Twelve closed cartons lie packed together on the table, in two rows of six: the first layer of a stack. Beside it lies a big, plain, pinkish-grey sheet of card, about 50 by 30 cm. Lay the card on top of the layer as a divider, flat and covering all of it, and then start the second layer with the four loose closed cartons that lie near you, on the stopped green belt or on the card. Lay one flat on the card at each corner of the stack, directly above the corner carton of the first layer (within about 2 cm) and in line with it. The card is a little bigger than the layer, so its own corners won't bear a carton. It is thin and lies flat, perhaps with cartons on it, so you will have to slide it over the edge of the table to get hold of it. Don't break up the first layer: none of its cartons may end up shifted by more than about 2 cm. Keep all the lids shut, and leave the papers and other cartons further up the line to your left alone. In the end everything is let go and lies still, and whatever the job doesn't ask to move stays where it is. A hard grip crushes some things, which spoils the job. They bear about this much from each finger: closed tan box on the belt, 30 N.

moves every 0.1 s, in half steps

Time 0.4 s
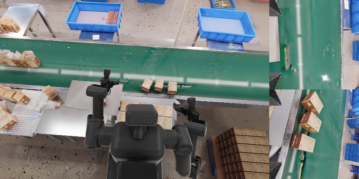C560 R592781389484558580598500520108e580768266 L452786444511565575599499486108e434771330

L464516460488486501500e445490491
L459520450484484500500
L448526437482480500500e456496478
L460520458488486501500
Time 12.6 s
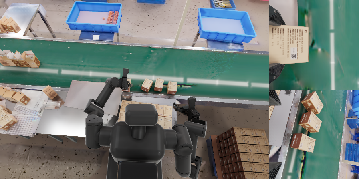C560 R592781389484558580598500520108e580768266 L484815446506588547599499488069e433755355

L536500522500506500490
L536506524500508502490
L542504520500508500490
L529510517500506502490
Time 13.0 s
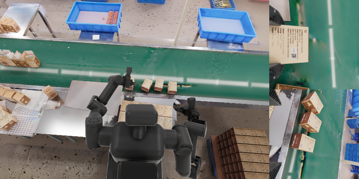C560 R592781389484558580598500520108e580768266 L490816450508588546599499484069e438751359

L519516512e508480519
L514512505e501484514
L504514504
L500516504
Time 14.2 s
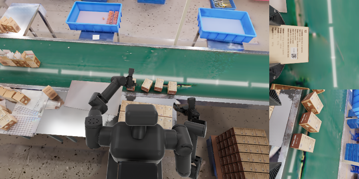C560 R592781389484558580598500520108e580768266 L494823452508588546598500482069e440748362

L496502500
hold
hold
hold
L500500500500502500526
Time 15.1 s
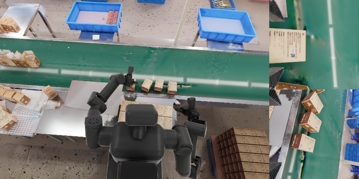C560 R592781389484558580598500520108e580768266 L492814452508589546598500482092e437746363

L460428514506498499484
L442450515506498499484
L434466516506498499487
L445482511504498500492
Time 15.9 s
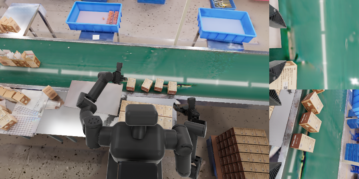C560 R592781389484558580598500520108e580768266 L470806458508585553599500485070e421744359

L435520512506498501500
L429522511506496501500
L431524509
L433524512504498500500
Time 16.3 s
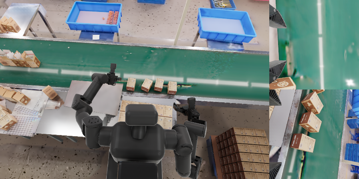C560 R592781389484558580598500520108e580768266 L456809461508582556599500487070e414744356

L428524513506498501500
L427524509504498500500
L427526509504496500500
L427524511
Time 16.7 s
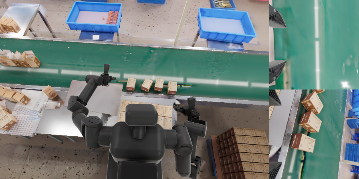C560 R592781389484558580598500520108e580768266 L443813464507580560599499488070e409743353

L429526509504498500500
L427524511506496501500
L429526509
L429528509504498500500
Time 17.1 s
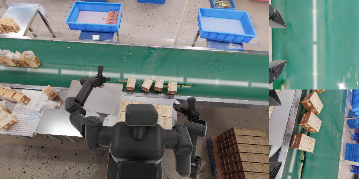C560 R592781389484558580598500520108e580768266 L429818467507577563599499490070e406742351

L426522513506498501500e497504492
L425524511504496502500
L435524510502496500500
L447522509504498498500
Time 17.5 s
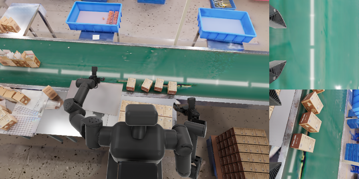C560 R592781389484558580598500520108e580768266 L415821469506575566600500492070e405742350

L465514505
L478518500
L484520500
L490528501
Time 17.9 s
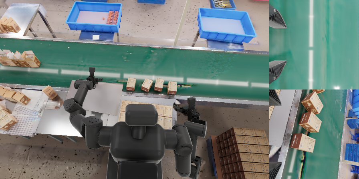C560 R592781389484558580598500520108e580768266 L411824470506574567600500492070e406742351

L498528500
L502526498
L502520498
L500518498
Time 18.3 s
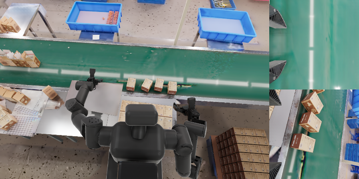C560 R592781389484558580598500520108e580768266 L410829470505574567600500492070e409744352

L500516500
L500516500
L502516500
L502512498
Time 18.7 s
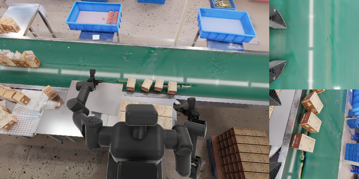C560 R592781389484558580598500520108e580768266 L410831471505574567600500492070e410744353

L502510496
L503510494
L503510492
L503510492
L501510492
L501508492
L501508492
L501508492
L501508494
L501508494
L501508494
L501508494
L501508494
L501508494
L501508494
L496508478498498500500
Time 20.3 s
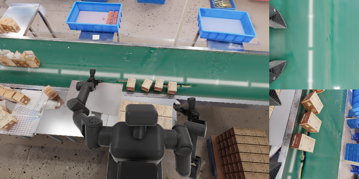C560 R592781389484558580598500520108e580768266 L410831471505574567600500492071e410744352

L492508461498496500500
L487508450
L487508450498496502500
L485508448
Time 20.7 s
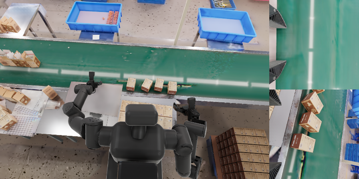C560 R592781389484558580598500520108e580768266 L409831463504574568600500495071e403746345

L487508449498496500500
L486510452
L488510459
L489510465498498502500
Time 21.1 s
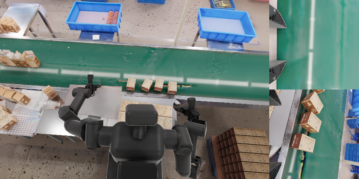C560 R592781389484558580598500520108e580768266 L407831457503573568600499496071e398746338

L490512475
L494512477
L492512475
L493512473496498500500
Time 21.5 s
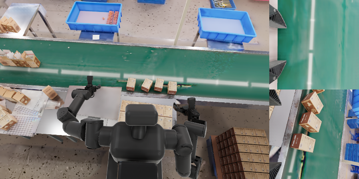C560 R592781389484558580598500520108e580768266 L406830453502573568600500497071e395746335

L493512473
L493512473
L492512477
L494512483
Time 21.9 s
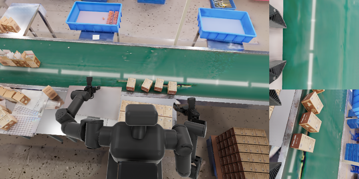C560 R592781389484558580598500520108e580768266 L406830451502573568600499498071e394745333

L495512487
L495512487
L495512487
L495512487
L495512489
L495512489
L495512489
L495512489
L495512489
L495512489
L495512489
L495512489
L497498494494498501500
L498486500492498501500
L500490526488500501500
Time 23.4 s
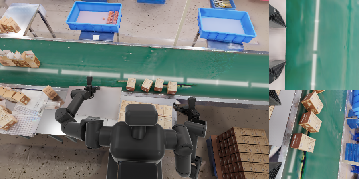C560 R592781389484558580598500520108e580768266 L405831450501577564600500498071e394744334

L503494555484500500500
L504504545492498499500
L500500500500500500500
L500500500
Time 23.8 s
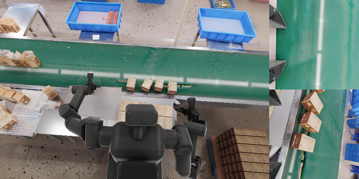C560 R592781389484558580598500520108e580768266 L406831454501580560600500498071e398744341

L498496496
L500496504
L500496504
L500492504
L499490506
L499488508502500498500
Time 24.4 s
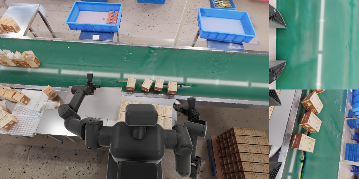C560 R592781389484558580598500520108e580768266 L406831453502580560600500498071e398744341

L499484510
L498486516
L496488520
L498492518
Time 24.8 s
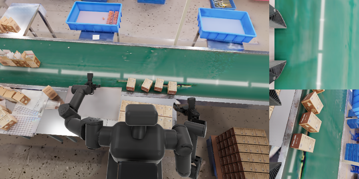C560 R592781389484558580598500520108e580768266 L406831454502580559600499497070e398744342

L499494514
L499496512
L499500508
L499502506
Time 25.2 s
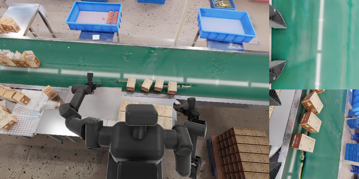C560 R592781389484558580598500520108e580768266 L406831456502580560600499498071e399744342

L500504504
L500504502
L500504500
L500504498
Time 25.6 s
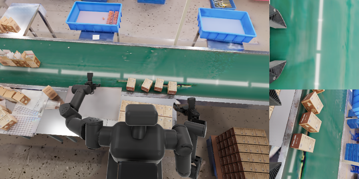C560 R592781389484558580598500520108e580768266 L406831456502579561600499498071e399744342

L500504498
L500504498
L500504498
L500504498
L500504498
L500504498
L500504498
L500504498
L500504498
L500504498
L499504486
L497504474
L493504465500498500500
L491506465
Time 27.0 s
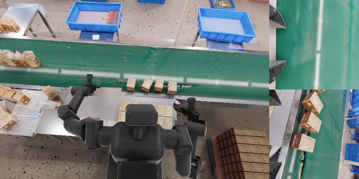C560 R592781389484558580598500520108e580768266 L405831453502579561600499498071e397744339

L493506465
L491506465
L491506465
L491506465
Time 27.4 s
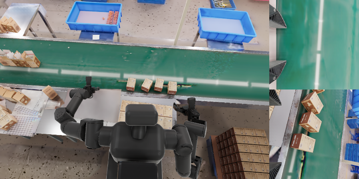C560 R592781389484558580598500520108e580768266 L404831447502579562600499498071e393743334

L491506463
L491506463498498502500
L491506463
L493506465
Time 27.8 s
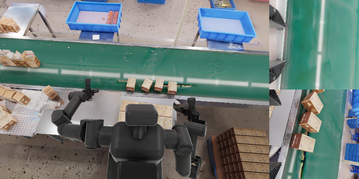C560 R592781389484558580598500520108e580768266 L403831441501579562600500499071e389742328

L493506465
L493506463
L493506465
L495506471498498500500
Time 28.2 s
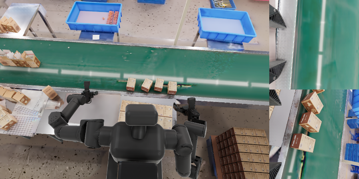C560 R592781389484558580598500520108e580768266 L402831435501579562600499500071e386740324

L494504477
L496506483
L498506484
L498506480
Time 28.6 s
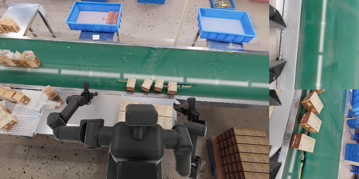C560 R592781389484558580598500520108e580768266 L401831433500579562600499500070e385739322

L496506478
L496506478
L498506484
L499506490
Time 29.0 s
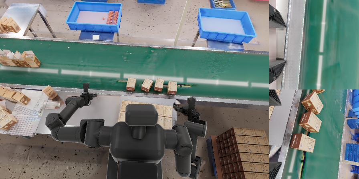C560 R592781389484558580598500520108e580768266 L401831430500579562600499500070e383737320

L499506494
L499506494
L499506494
L499506494
L499506494
L499506494
L499506494
L499506494
L499506494
L499506494
L499506494
L499506494
L498506480
L495506463
L492506455
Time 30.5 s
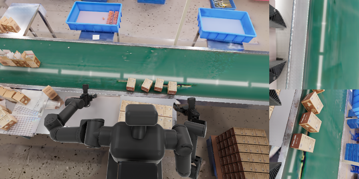C560 R592781389484558580598500520108e580768266 L400831427500579562600499500070e382735318

L492508455
L494508457
L494508455
L494508455
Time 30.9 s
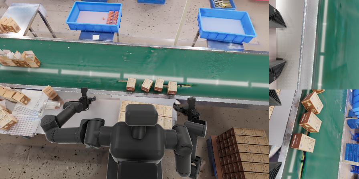C560 R592781389484558580598500520108e580768266 L399831420500578562600499500071e379730315

L494508455
L494508453
L494508453
L494508453
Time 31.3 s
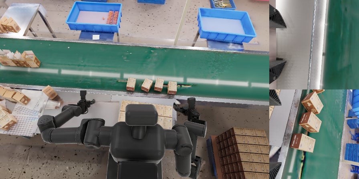C560 R592781389484558580598500520108e580768266 L397831413500578562600499500071e376724312

L494508453
L494508453
L494510453
L496510453
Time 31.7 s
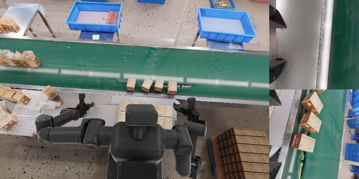C560 R592781389484558580598500520108e580768266 L396831406500578562600499500071e375718311

L496510453
L497510451
L497510449
L499510464
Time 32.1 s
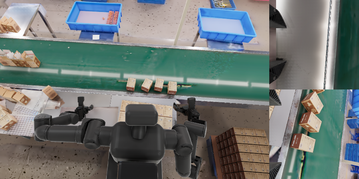C560 R592781389484558580598500520108e580768266 L395831399500578562600500500071e374713312

L500510478
L502486480496500498492
L504462474496500496492
L511448469500500484484
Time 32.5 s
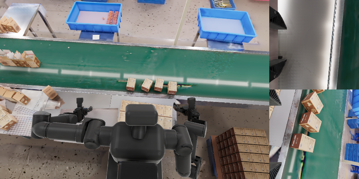C560 R592781389484558580598500520108e580768266 L396828394503580560600495501063e373705314

L518444464503500472485
L513456445501500468488
L514460441501500468494
L508472463502500480500
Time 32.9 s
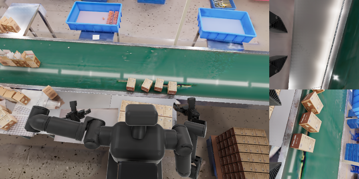C560 R592781389484558580598500520108e580768266 L399820383520577560597474501050e374692318

L510476463502498478500
L519474452503498468500
L510484461502498480500
L510490463502500480500
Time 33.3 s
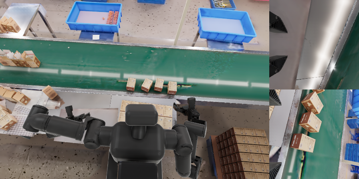C560 R592781389484558580598500520108e580768266 L401817374531573560591460502050e375689317

L519486454505500470500
L506496460502498478500
L508498459502498478500
L515492451503498470500
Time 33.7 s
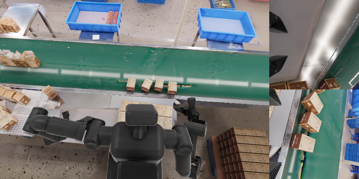C560 R592781389484558580598500520108e580768266 L405816363547564561580440501050e374692314

L510498457500498478500
L508498459502500480500
L515496451505500472500
L508502459502498478500
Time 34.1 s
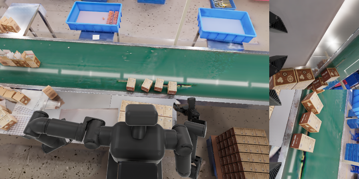C560 R592781389484558580598500520108e580768266 L408816352557554562568427502050e373698311

L510500457500498478500
L515494449503498470500
L510502457502498478500
L508502457502500480500
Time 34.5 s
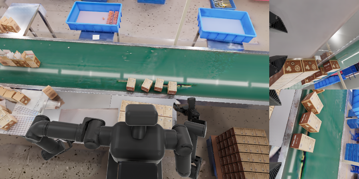C560 R592781389484558580598500520108e580768266 L410815342565543562553416502050e372704308

L513496449503500472500
L510502457500498478500
L510502457502498478500
L513498449503500472500
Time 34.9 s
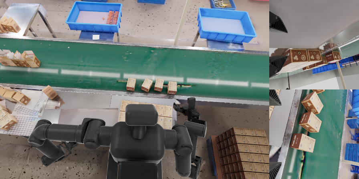C560 R592781389484558580598500520108e580768266 L413814331572529563536407502050e373712304

L512504457500500478500
L510502459502500478500
L513498447505498472500
L510504457502498480500
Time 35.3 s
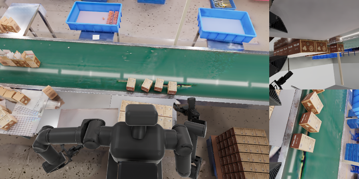C560 R592781389484558580598500520108e580768266 L416814321576516563520402501050e375721299

L510512463500500478500
L510516461503500468500
L514534463502500476500
L509546473503500488500e538566457
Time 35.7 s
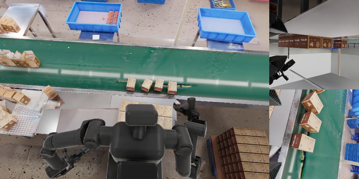C560 R592781389484558580598500520108e580768266 L419819311577502563500400502050e381735293

L503528490e523536470
L498528502
L495530506
L501532508
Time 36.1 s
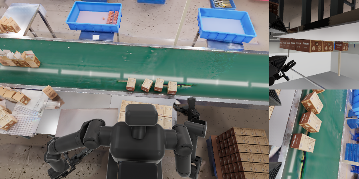C560 R592781389484558580598500520108e580768266 L419825309577501564499400502050e386742288

L499526510
L499520508
L501516508
L501516508
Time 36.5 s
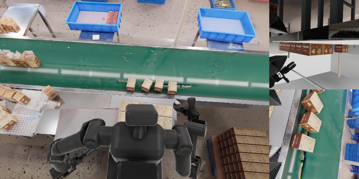C560 R592781389484558580598500520108e580768266 L419829309577501564499400502050e389747287

L501516508e515516487
L499514506e517516486
L495512510
L497506510
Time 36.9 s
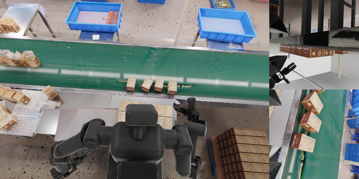C560 R592781389484558580598500520108e580768266 L419832308577501564499400502050e392750285

L499502510
L499500510
L499500510
L499500510
